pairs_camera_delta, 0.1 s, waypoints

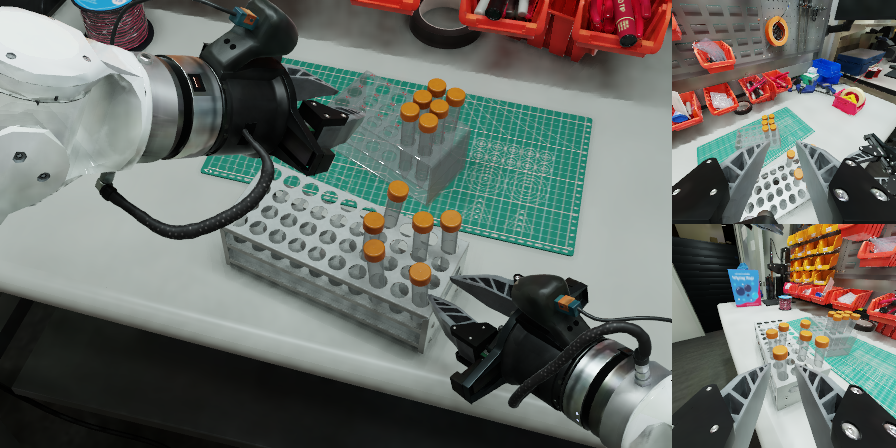R 104 67 754, -61 -37 70, 76 -53 38, 27. L 2 -97 693, 67 -10 73, 61 64 -47, 31. Camera 765, 0 -60 -80

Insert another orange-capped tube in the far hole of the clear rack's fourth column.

R: position x=+0 y=+7 z=+9 rotation rx=-0.4 ry=-0.3 rz=+0.3 grip=-1 | L: position x=+0 y=+0 z=+1 rotation rx=-0.2 ry=+0.0 rz=-0.1 grip=+1
